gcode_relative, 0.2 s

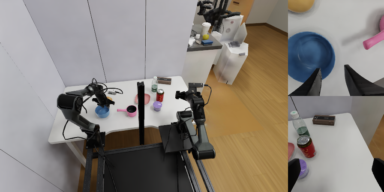R 114 -332 274, 86 -14 -50, -18 -98 -5, 106. L 217 224 123, 19 -8 -98, -37 -93 0, 37. Camera -554 60 963, 70 -11 -70, -16 -99 0

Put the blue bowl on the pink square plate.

T2 G91 G1 X5.9 Y-3.7 Z-23.5 A-0.1 B-0.1 C-0.5 S36.4
